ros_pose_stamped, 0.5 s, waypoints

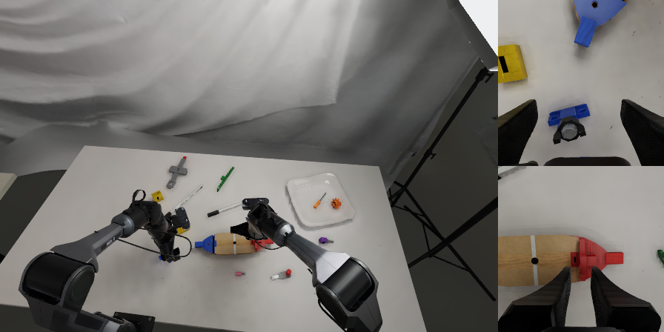R 315 -49 104, 25 3 -97, 12 -99 0, 20. L 258 219 76, 0 -16 -99, -87 -48 8, 86. Camera -70 -37 919, 64 3 -77, 9 -100 3
right_pose: {position: {x: 0.3151, y: -0.0492, z: 0.1040}, orientation: {x: -0.990, y: -0.059, z: -0.129, w: 0.007}}
right_gripper: {position: 0.0199}
left_pose: {position: {x: 0.2585, y: 0.2188, z: 0.0755}, orientation: {x: 0.859, y: -0.506, z: 0.042, w: 0.071}}
left_gripper: {position: 0.0858}

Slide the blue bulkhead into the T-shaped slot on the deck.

right_pose: {position: {x: 0.3151, y: -0.0493, z: 0.1039}, orientation: {x: -0.990, y: -0.059, z: -0.129, w: 0.007}}
right_gripper: {position: 0.0214}
left_pose: {position: {x: 0.2527, y: 0.2461, z: 0.0777}, orientation: {x: 0.904, y: -0.428, z: 0.004, w: 0.016}}
left_gripper: {position: 0.0856}
